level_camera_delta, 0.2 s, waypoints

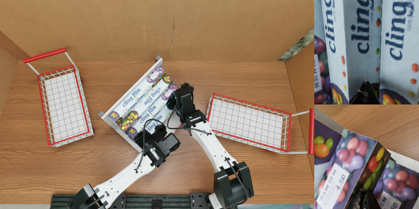R 80 843 318, -22 72 66, 88 43 -18, 0. L -71 842 141, -39 71 58, 53 69 -49, 0. Camera 988, 0 95 32, 100 0 0

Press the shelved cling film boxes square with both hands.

R503475490499499501500 L505475498502498500500
